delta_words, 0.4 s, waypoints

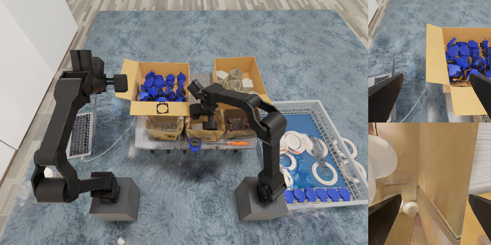R 121 785 558, 15 94 30, -2 -30 95, 86. L -292 545 547, 1 64 77, 100 1 -2, 86. Camera 822, 0 84 55, 100 0 0

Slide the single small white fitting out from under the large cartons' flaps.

R right 5 down 5 near 1 tipnear 1 cw 1 close 1 L right 0
